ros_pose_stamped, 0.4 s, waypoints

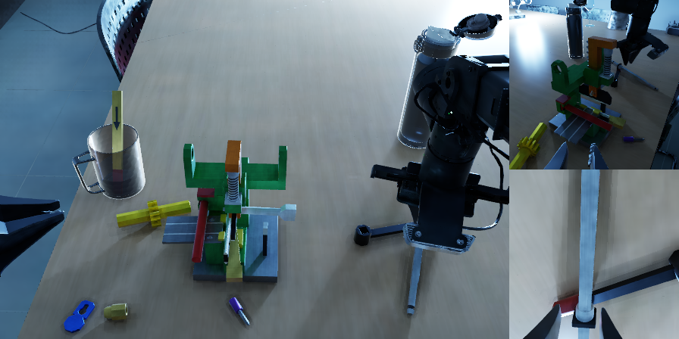R 471 -258 62, 13 -2 -99, 25 97 1, 24. L 327 194 195, 54 -84 -12, -84 -53 -5, 15. Camera -58 -41 600, 75 3 -65, 5 -100 0
right_pose: {position: {x: 0.4707, y: -0.2582, z: 0.0617}, orientation: {x: 0.128, y: 0.989, z: -0.003, w: 0.069}}
right_gripper: {position: 0.0240}
left_pose: {position: {x: 0.3273, y: 0.1943, z: 0.1954}, orientation: {x: 0.647, y: -0.376, z: 0.590, w: 0.303}}
left_gripper: {position: 0.0148}

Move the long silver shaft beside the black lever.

right_pose: {position: {x: 0.4771, y: -0.2579, z: 0.0280}, orientation: {x: 0.128, y: 0.989, z: 0.007, w: 0.073}}
right_gripper: {position: 0.0236}
left_pose: {position: {x: 0.3272, y: 0.1943, z: 0.1956}, orientation: {x: 0.647, y: -0.376, z: 0.590, w: 0.303}}
left_gripper: {position: 0.0137}
